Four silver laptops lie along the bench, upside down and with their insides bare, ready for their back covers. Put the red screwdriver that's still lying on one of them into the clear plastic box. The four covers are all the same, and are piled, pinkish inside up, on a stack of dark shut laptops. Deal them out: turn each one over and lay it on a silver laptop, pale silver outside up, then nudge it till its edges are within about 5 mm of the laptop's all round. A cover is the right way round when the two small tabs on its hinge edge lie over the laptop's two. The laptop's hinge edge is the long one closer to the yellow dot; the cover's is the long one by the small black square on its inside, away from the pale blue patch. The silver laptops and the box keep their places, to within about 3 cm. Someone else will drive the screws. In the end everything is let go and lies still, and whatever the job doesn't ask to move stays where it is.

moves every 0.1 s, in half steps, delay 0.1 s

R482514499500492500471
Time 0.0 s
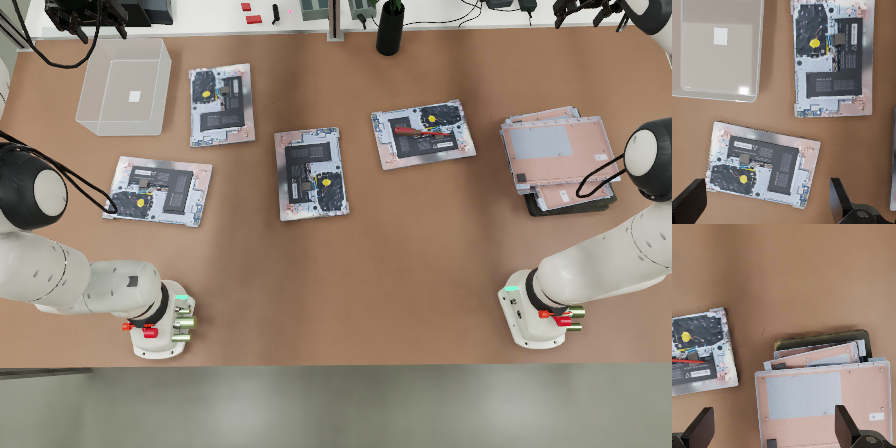C572 R645699438502600502600498501089e638635319 L365691423503600498599497511088e370635304

R464528497500484500471
R442546496500474500475
R427556493500468500484
R427554493500468500493
R426554491501466498500
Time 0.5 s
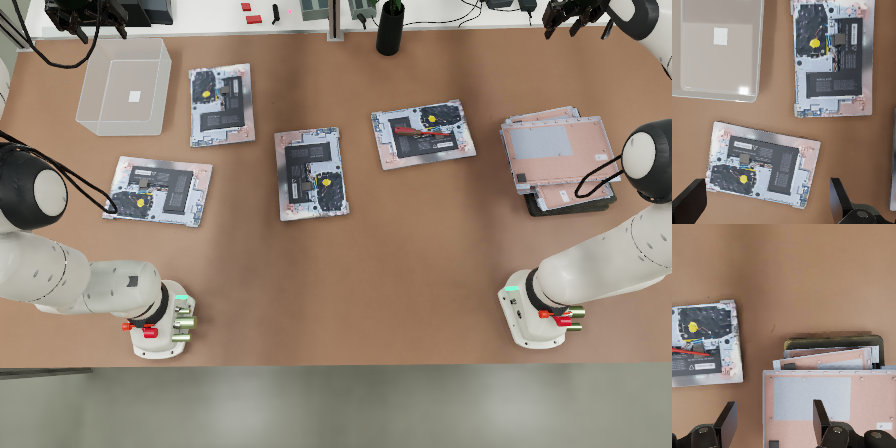C572 R637705438502600501599498512060e637635319 L365691423503600498599497511088e370635304

R428552492503466499500
R428554492503464499500
R446540493503472499500
R446540493503472499500
R442542496504470498500
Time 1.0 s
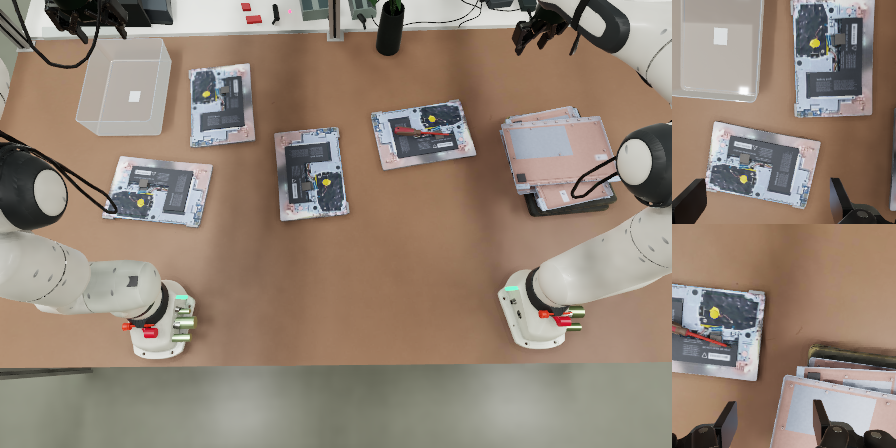C572 R622716436501600500595499531060e634635319 L365691423503600498599497511088e370635304

R433550495504468498500
R444542497504474498500
R443544498504472498500
R442546500504470498500
R434552500503468499500
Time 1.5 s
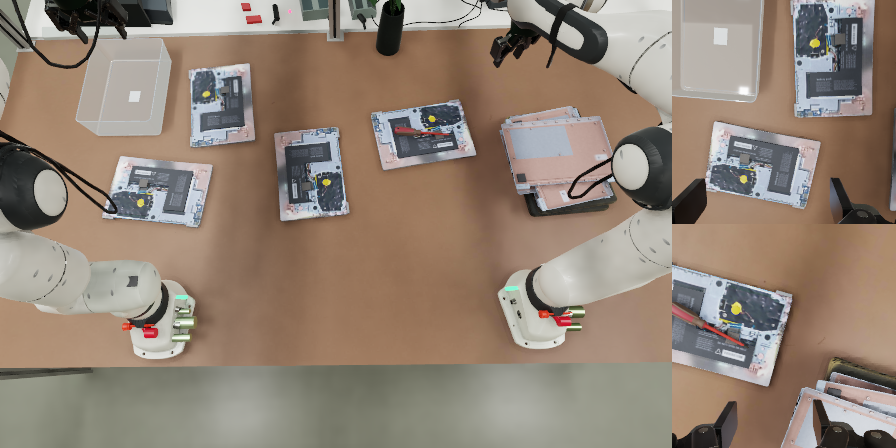C572 R611723434501600500590499544060e632635319 L365691423503600498599497511088e370635304

R448542501501474498500
R443546501501472498500
R439548501504470498500
R429552502504466498500
R443542501504474498500
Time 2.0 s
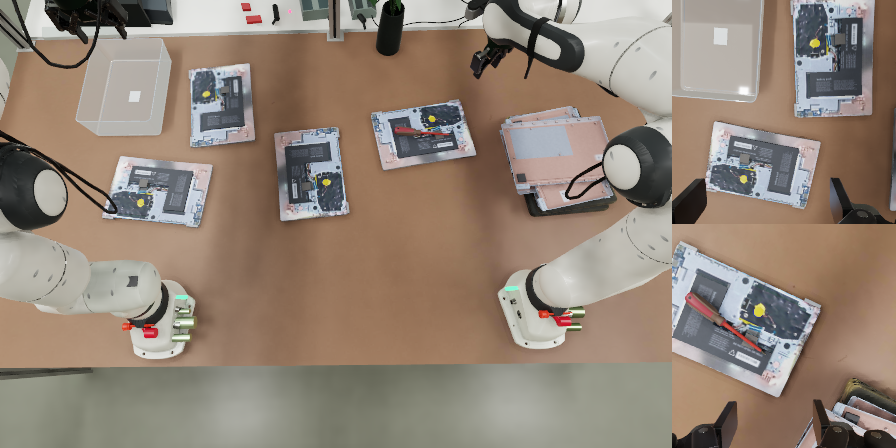C572 R600732433500600500581500558060e630637322 L365691423503600498599497511088e370635304

R442544503504472498500
R441546504503470499500
R435554503503466499500
R447544503503472499500
R442548503504470498500
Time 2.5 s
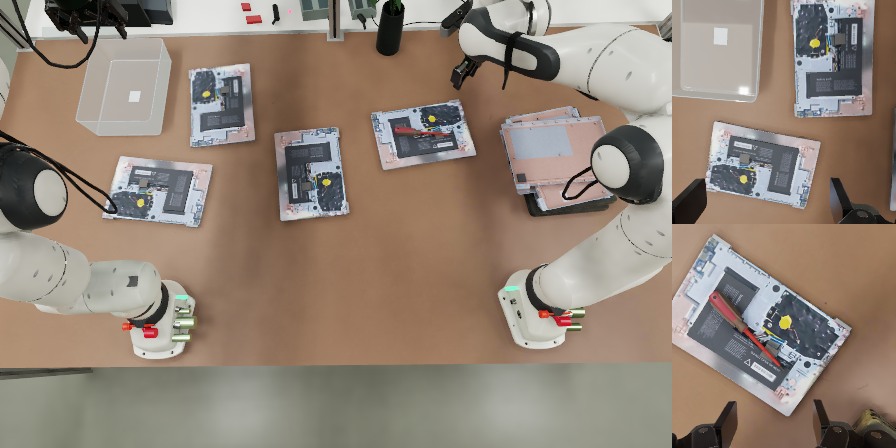C572 R586742431500600499569501572060e626639325 L365691423503600498599497511088e370635304

R440550503504468498500
R432554504504464498500
R446544505503472499500
R444548508503468499500
R443550510503466499500
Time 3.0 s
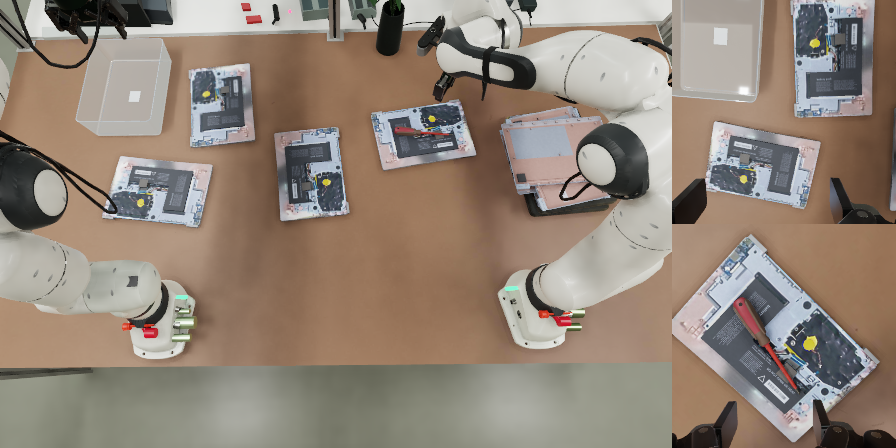C572 R575751429500600499556501583060e622642329 L365691423503600498599497511088e370635304

R436554510504462500500
R428562511504458500500
R429564513504456500500
R435558515503460499500
R446552516503462499500
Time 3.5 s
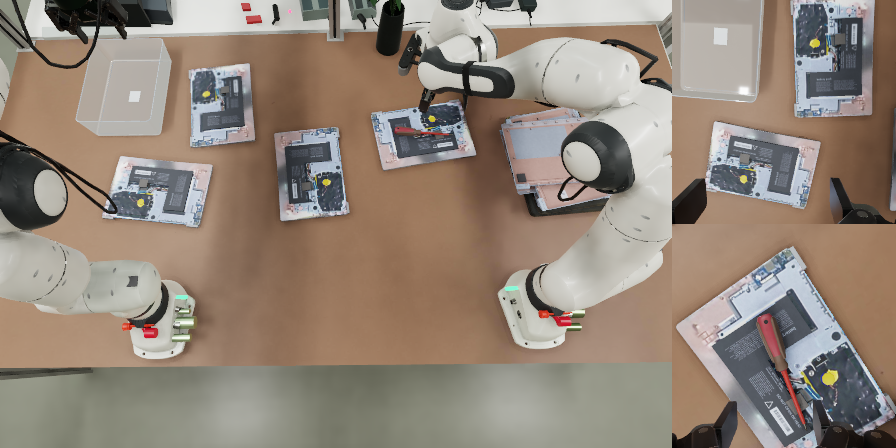C572 R565761427500600499538501593060e618645333 L365691423503600498599497511088e370635304

R456542518503466499500
R464534521504472500500
R470526519504476500500
R474520520504480500500
R478518517504480500500
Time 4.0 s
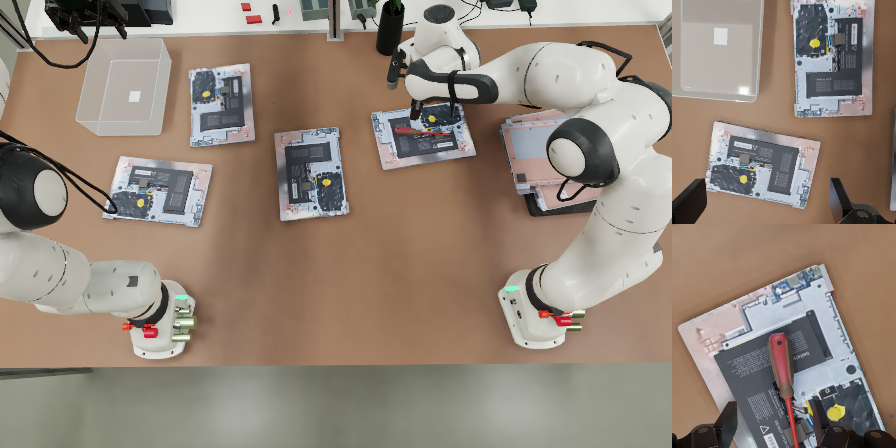C572 R559769427500600498522502598060e615649338 L365691423503600498599497511088e370635304

R480516518504482500500
R481516516504482500500
R481516516504484500500
R484514516504486500500
R485510517504488500500
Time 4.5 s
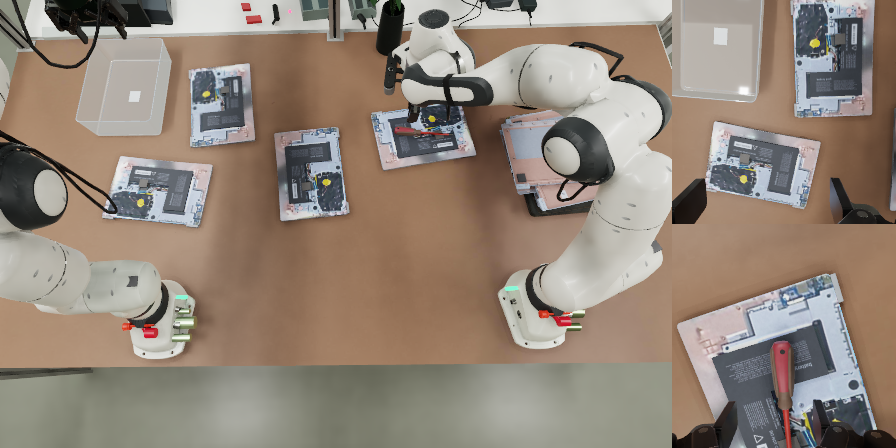C572 R557772427500600498513502599060e614651339 L365691423503600498599497511088e370635304

R488504516504492500500
R490500517504494500500
R490498517504494500500
R490498517504494500500
R491500515504494500500
